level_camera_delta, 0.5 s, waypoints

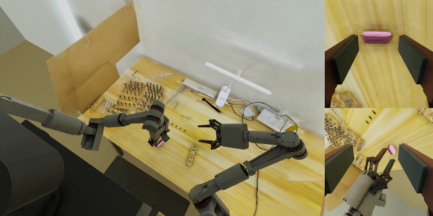R 168 687 297, -60 71 36, 6 49 -87, 54. L -13 811 312, 0 100 1, -72 1 -69, 49. Camera 853, 0 85 53, 100 0 0

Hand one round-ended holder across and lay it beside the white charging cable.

R500500500500500500501 L452481663488466487501
